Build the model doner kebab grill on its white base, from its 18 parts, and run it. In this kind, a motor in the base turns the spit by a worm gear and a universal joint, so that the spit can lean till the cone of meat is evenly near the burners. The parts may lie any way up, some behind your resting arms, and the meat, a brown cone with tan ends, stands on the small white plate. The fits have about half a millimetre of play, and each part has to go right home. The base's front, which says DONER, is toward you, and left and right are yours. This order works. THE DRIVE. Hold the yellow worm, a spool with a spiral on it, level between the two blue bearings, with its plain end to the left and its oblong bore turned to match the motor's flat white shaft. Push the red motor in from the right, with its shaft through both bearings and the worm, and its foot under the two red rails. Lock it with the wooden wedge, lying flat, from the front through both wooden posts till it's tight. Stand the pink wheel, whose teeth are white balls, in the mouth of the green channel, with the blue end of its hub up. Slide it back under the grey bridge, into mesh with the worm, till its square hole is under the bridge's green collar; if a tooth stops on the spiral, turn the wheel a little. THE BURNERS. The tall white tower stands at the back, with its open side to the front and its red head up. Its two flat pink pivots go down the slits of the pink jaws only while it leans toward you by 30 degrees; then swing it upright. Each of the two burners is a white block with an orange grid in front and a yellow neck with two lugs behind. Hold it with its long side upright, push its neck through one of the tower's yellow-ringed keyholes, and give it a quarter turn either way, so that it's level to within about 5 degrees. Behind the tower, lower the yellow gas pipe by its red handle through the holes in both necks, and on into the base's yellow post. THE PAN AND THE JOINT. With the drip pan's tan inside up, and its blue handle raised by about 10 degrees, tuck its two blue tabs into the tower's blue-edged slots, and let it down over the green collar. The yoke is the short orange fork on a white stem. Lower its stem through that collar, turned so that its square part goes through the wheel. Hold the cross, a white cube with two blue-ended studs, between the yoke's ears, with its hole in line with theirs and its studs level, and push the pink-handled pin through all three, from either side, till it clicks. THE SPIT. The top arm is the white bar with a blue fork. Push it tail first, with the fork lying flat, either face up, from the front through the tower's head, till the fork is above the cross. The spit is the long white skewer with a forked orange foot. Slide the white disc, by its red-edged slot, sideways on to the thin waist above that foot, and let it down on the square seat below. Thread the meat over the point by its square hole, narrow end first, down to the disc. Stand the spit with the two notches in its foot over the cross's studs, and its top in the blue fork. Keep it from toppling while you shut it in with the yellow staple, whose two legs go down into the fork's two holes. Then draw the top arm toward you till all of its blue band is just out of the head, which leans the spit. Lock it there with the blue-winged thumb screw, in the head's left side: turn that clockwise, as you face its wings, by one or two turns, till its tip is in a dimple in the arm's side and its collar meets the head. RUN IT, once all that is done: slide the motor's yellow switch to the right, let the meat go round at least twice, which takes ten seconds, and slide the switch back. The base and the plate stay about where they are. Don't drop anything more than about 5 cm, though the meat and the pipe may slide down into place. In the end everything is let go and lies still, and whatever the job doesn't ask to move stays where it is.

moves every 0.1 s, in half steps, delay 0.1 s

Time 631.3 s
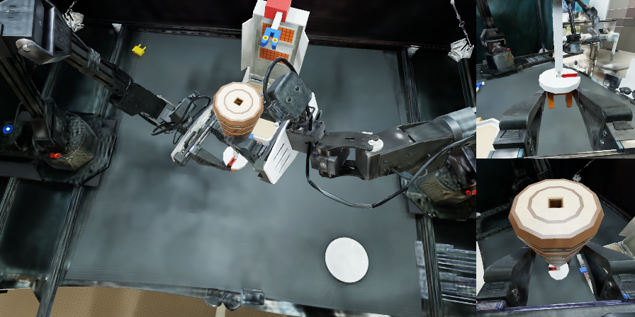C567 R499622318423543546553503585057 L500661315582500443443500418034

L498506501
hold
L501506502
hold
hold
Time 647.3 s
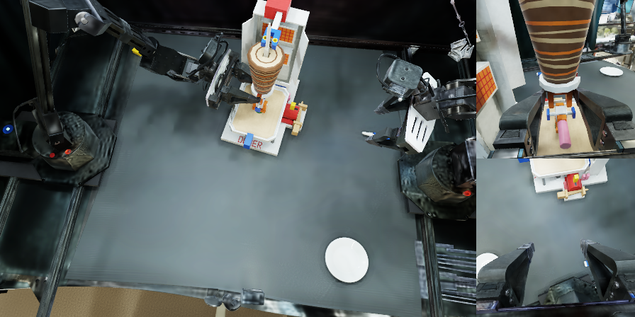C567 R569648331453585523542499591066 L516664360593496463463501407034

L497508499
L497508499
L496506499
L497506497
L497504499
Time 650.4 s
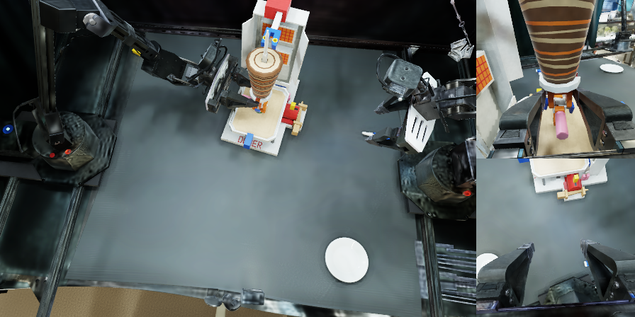C567 R569648331453585523542499591066 L516668360593496463463501407034

L500500500500500500490
L500500500
hold
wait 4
L500500500
L501498502
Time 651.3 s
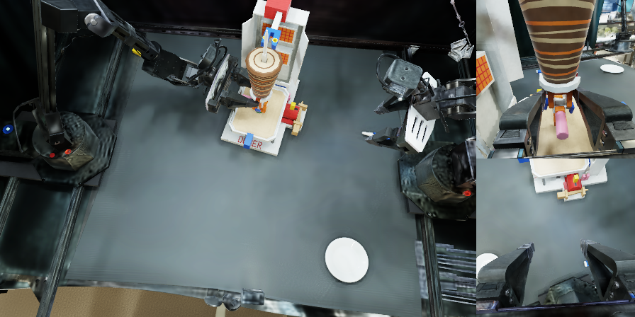C567 R569648331453585523542499591066 L516668360593496464464501407034

L499496504
hold
L500498500
hold
L501496502
hold
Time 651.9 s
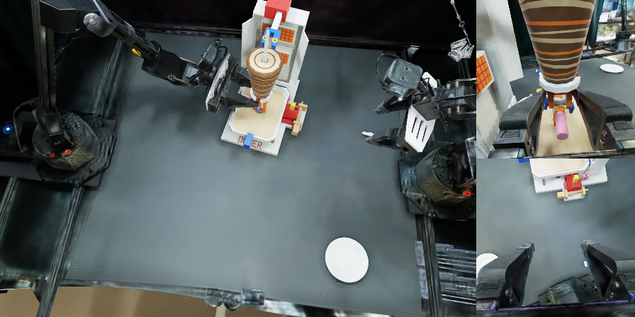C567 R569648331453585523542499591066 L516668360593496463463501407034

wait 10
L501504502502504499490
L500508500503506503490
L502514499
L503516501
L503518501
L503522501
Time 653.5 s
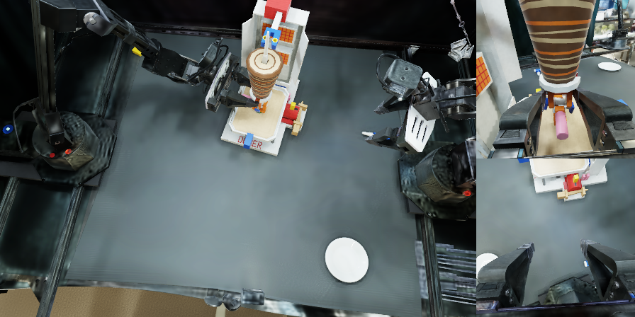C567 R569648331453585523542499591066 L516668360592497461461502408034

L502522499
L500522500
L500522500
L500522500
L501518502
L500522500
L500520500
L500522500
L500520500
L501518502
L501520502
L503518501
L501516504
L501516504
L501514504
L502514506
L503516503
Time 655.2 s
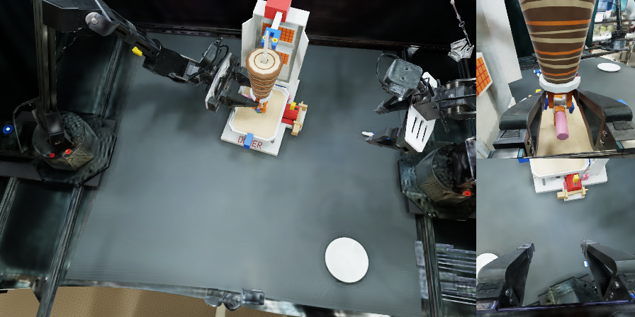C567 R569648331453585523542499591066 L516668360592496460460502408034

L502514506
L501514504
L502516506
L501514504
L501516504
L501512502499500504490
L499508503499504504490
L501510504
L501514502
L501518504
L501524502
L501522504
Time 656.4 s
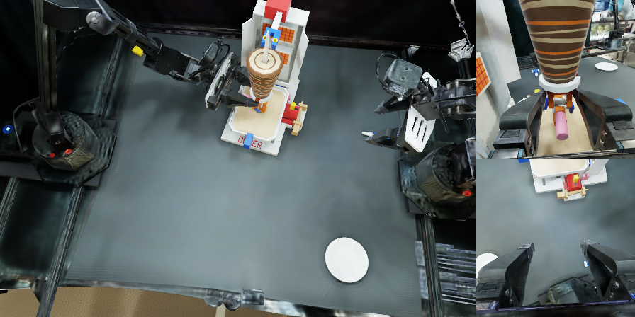C567 R569648331453585523542499591066 L516668360591497458458502409034

L501522502
L501522502
L500524500
L501522502
L501522502
L501522502
L500522500
L501522502
L501522502
L501522502
L501522502
L497516499
L493508498
L492506496
L495500497
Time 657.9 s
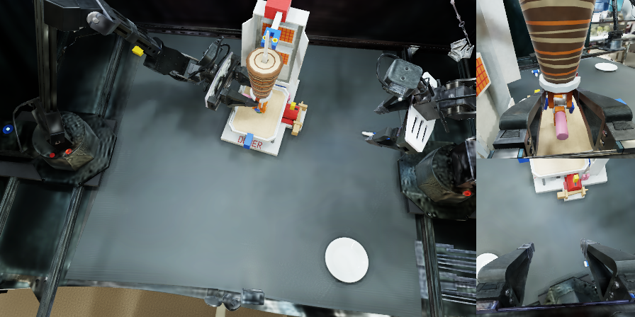C567 R569648331453585523542499591066 L516668360591497458458502409034

L497498497
L496496495
L494492496
L494488496
L496486495
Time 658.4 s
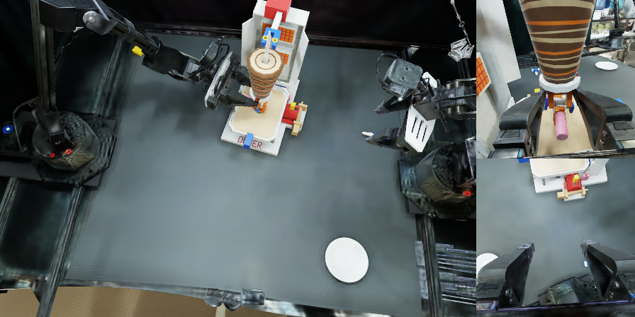C567 R569648331453585523542499591066 L515668360591498458458501409034

L497486497
L499486496
L497488497499502498490
L497486497
L497484497
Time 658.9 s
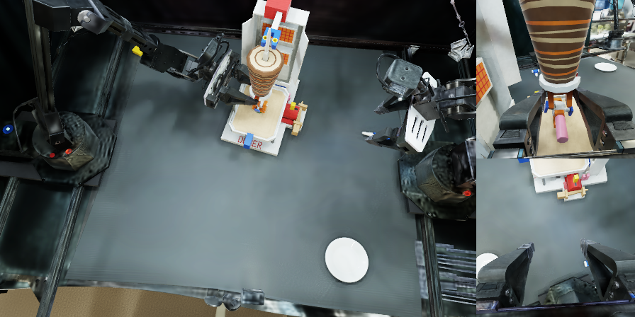C567 R569648331453585523542499591066 L515666360591499458458501409034

L499480496
L499482496
L504486499
L506492500499500496490
L506492500
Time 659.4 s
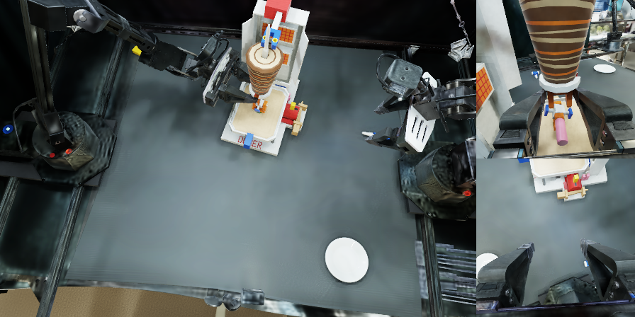C567 R569648331453585523542499591066 L515664360590498457457501409034

L506490500
L506494498
L506494500
L504496499
L504494499
L504498499
L504498499
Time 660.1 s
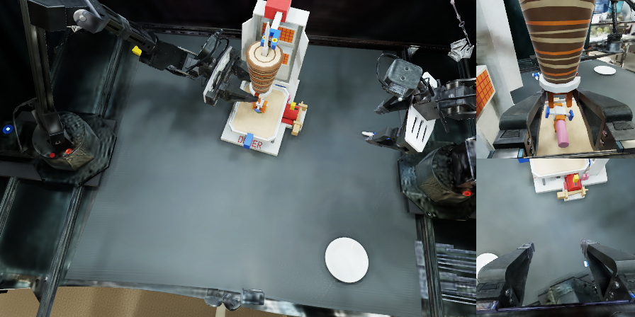C567 R569648331453585523542499591066 L515663360591497458458501409034

hold
hold
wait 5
L500506500
L502512499501498502490
L501514497
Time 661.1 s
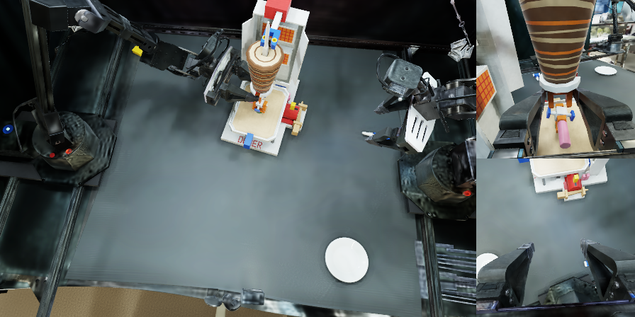C567 R569648331453585523542499591066 L516663360591496458458502409034

L501516497
L501512496
L499508496
L498502494
L498502494
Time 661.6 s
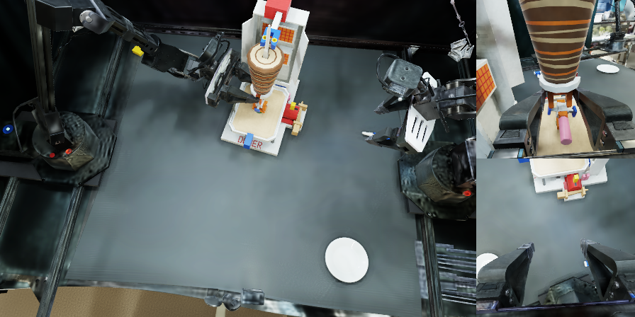C567 R569648331453585523542499591066 L516666361591497459459501409034

L498502494
L498502494
L499502496
L499502496
hold
L499502496
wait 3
L497502499501498502490
L499504496
hold
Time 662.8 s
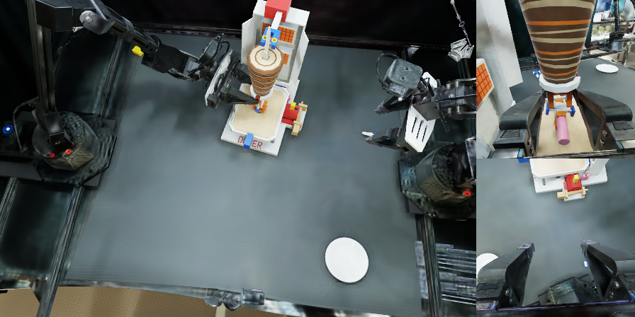C567 R569648331453585523542499591066 L516666360591497459459501409034

hold
L501496502
hold
L501496502
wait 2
L500496500
hold
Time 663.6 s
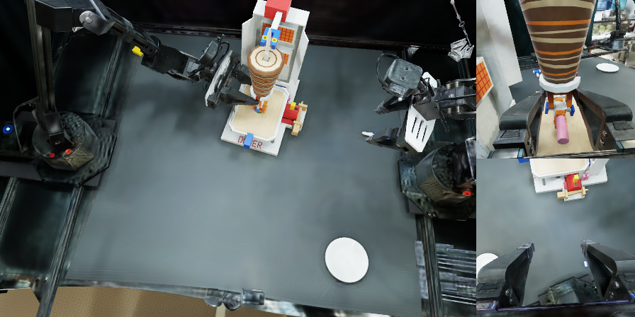C567 R569648331453585523542499591066 L516666360591498459459501409034

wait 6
L500504500
L500506500
L499510498
L501512502
L500514500
L501516502
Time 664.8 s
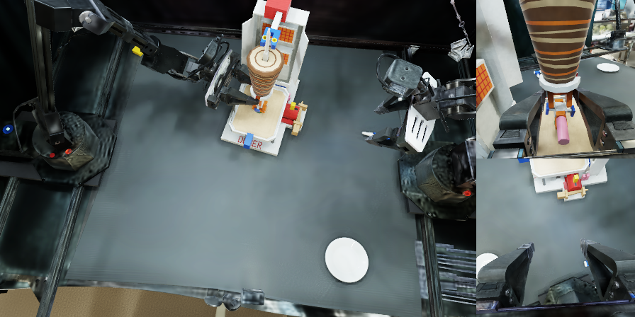C567 R569648331453585523542499591066 L516666360591497459459503409034

L500518500
L500518500
L501518502
L501518502
L500520500
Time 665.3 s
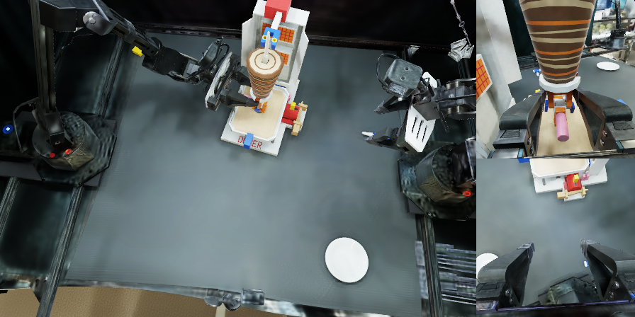C567 R569648331453585523542499591066 L516668360591498459459503409034

L501520502
L501524502
L501526502
L501526502
L500500500500500500490
